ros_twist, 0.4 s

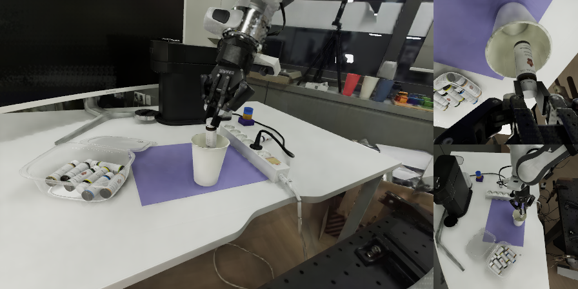R 434 31 166, -15 38 -91, -94 -34 1, 21. Camera 44 253 321, 77 -48 -43, -48 -87 11

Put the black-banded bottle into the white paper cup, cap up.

twist: {linear: {x: 0.000, y: 0.000, z: -0.066}, angular: {x: 0.00, y: 0.00, z: 0.00}}
gripper: {position: 0.000}
